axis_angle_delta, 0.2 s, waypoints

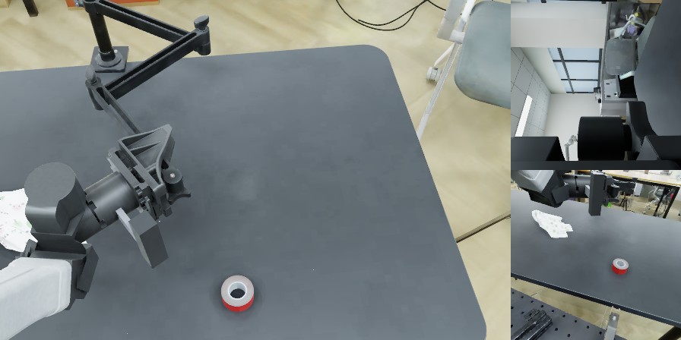R 524 -138 215, 63 -78 0, -2 -1 -100, 23. Camera 55 -266 804, 57 0 -82, -1 -100 0

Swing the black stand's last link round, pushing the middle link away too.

position: 0.1 -0.1 -0.1; rotation: 0.38 -0.93 0.00 1.0; gripper: 0.0
